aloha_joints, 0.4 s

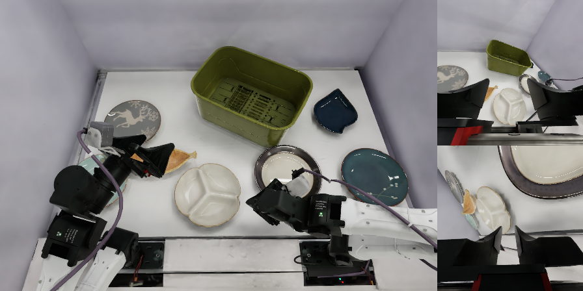R joints 73 58 33 -32 28 104, 125 -66 95, 57 31 -76, -44 -66 -61, 32. L joints -15 21 38 -14 13 -22, 209 194 317, 87 -49 4, -47 -80 37, 94. Camera -108 43 854, 49 0 -87, -1 -100 0
[-0.263, 0.363, 0.656, -0.247, 0.232, -0.379, 1.00, 1.271, 1.016, 0.578, -0.561, 0.484, 1.821, 0.34]

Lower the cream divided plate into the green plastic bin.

[-0.263, 0.363, 0.656, -0.247, 0.232, -0.379, 1.00, 1.358, 1.107, 0.587, -0.505, 0.512, 1.946, 0.33]
